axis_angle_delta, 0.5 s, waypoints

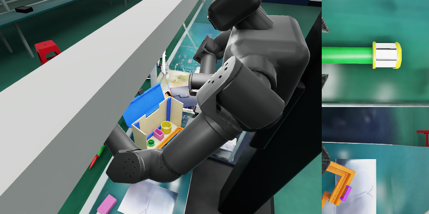R 114 133 127, -3 82 -58, 100 4 1, 0. L 536 180 55, 13 -23 -97, -98 -15 -10, 57. Camera 47 545 788, 29 -67 -69, -92 -40 0

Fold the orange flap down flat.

right position: -1.7 0.4 -4.4; rotation: -0.60 0.77 0.22 0.7
left position: 0.0 0.0 0.0; gripper: 5.8
